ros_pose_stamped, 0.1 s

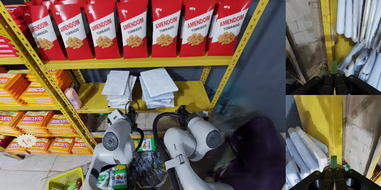R 414 -272 33, 80 12 -59, -60 5 -80, 0. L 425 -13 38, 76 -26 -60, 61 -5 79, 0. Camera -62 -47 752, 66 -3 -75, -8 -100 -3
right_pose: {position: {x: 0.4138, y: -0.2720, z: 0.0331}, orientation: {x: -0.634, y: 0.629, z: -0.270, w: 0.360}}
right_gripper: {position: 0.0000}
left_pose: {position: {x: 0.4254, y: -0.0133, z: 0.0378}, orientation: {x: 0.687, y: 0.574, z: 0.232, w: 0.381}}
left_gripper: {position: 0.0002}

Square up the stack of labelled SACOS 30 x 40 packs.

right_pose: {position: {x: 0.4208, y: -0.2769, z: 0.0341}, orientation: {x: -0.634, y: 0.628, z: -0.268, w: 0.362}}
right_gripper: {position: 0.0004}
left_pose: {position: {x: 0.4344, y: -0.0268, z: 0.0364}, orientation: {x: 0.687, y: 0.570, z: 0.234, w: 0.386}}
left_gripper: {position: 0.0004}
